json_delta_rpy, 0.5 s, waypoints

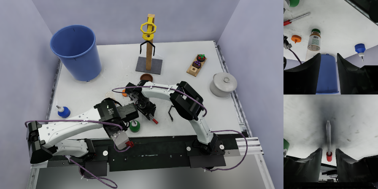R 198 -31 12, -11 -9 -99, 66 -75 0, 29. L 123 171 173, 15 9 -98, -51 86 0, 32. Camera -158 35 957, 47 -2 -88, -5 -100 0

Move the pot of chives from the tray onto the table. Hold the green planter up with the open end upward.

{"right": {"position": {"x": 11.6, "y": 9.1, "z": 71.5}, "rotation": {"roll": 2.5, "pitch": -2.0, "yaw": -0.5}}, "left": {"position": {"x": 0.0, "y": 0.1, "z": 0.1}, "rotation": {"roll": -0.1, "pitch": 0.0, "yaw": 0.1}, "grip": 0.37}}
